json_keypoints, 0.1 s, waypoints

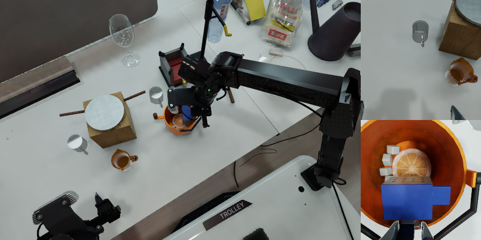R 359 -66 93, 11 18 -98, 92 -40 3, 14. L 236 319 208, 77 3 -63, 4 -100 0, 77. Camera 117 126 771, 32 -18 -93, -48 -87 1
{"right": {"points": [345.9, -87.3, 210.3, 343.3, -59.4, 92.4, 374.3, -72.9, 93.4]}, "left": {"points": [143.2, 315.0, 283.9, 237.6, 269.9, 207.6, 234.1, 367.2, 208.0]}}

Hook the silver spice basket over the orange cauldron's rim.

{"right": {"points": [345.7, -86.9, 210.3, 337.4, -56.9, 92.1, 380.2, -75.5, 93.6]}, "left": {"points": [142.9, 313.7, 283.8, 237.5, 269.9, 207.0, 233.2, 367.4, 208.0]}}
